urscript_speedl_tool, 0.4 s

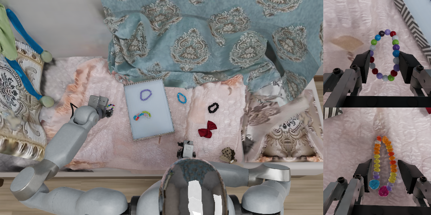R 111 1416 360, 8 87 49, 99 0 -15, 43. L -301 1338 560, 14 87 48, 96 0 -28, 41. Camera 1427, -1 92 39, 100 1 0

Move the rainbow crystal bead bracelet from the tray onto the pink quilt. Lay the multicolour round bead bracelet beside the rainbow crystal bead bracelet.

speedl(in_tool([0.075, -0.005, -0.087, 0.03, -0.01, -0.05]), a=5) # right
rq_move(139) # right
speedl(in_tool([-0.037, 0.258, -0.019, 0.10, 0.01, -0.16]), a=5) # left
rq_move(255) # left
